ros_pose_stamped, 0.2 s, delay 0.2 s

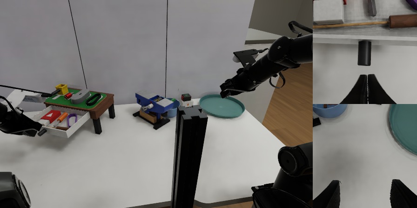R 290 -281 215, 63 15 -77, 23 -97 0, 45. L 306 375 125, 46 -21 -86, -40 -92 1, 0. Camera -224 70 498, 85 -16 -50, -18 -98 0
right_pose: {position: {x: 0.2898, y: -0.2811, z: 0.2146}, orientation: {x: -0.934, y: -0.107, z: -0.340, w: 0.039}}
right_gripper: {position: 0.0450}
left_pose: {position: {x: 0.3062, y: 0.3746, z: 0.1252}, orientation: {x: 0.946, y: -0.194, z: 0.255, w: 0.059}}
left_gripper: {position: 0.0000}

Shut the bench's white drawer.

right_gripper: {position: 0.0460}
left_pose: {position: {x: 0.3040, y: 0.3796, z: 0.1108}, orientation: {x: 0.934, y: -0.226, z: 0.267, w: 0.068}}
